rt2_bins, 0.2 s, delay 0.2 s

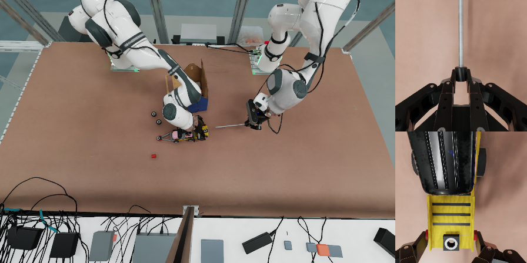R 542 74 56, -6 45 -89, -99 -12 1, 72. L 508 319 106, 2 -26 -96, -99 -11 1, 20. Camera 839 28 932, -32 0 -95, -2 100 1

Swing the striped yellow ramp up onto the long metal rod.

0 129 117 134 135 130 129 166 130 113 130 125 127 129 255
